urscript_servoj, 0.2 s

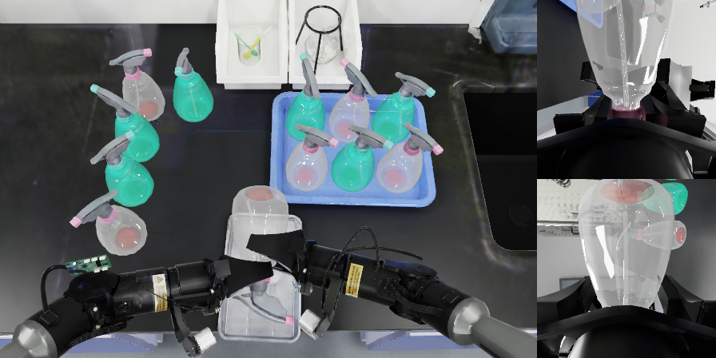R joints 38 77 -26 -50 -47 -59, 195 11 224, 30 94 -18, -1 -19 -98, 66. L joints -33 68 -24 71 -45 43, 161 12 225, 21 -94 -26, 1 -27 96, 31. Camera 5 5 860, 44 -1 -90, 0 -100 1
servoj([0.6684, 1.3421, -0.4524, -0.8700, -0.8234, -1.0313]) # right
rq_move(60) # right
servoj([-0.5767, 1.1807, -0.4215, 1.2387, -0.7901, 0.7451]) # left
rq_move(164) # left

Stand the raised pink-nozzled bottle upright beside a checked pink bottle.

servoj([0.6638, 1.3448, -0.4541, -0.8706, -0.8419, -1.0463]) # right
rq_move(164) # right
servoj([-0.5692, 1.1710, -0.4182, 1.2615, -0.8063, 0.7393]) # left
rq_move(255) # left
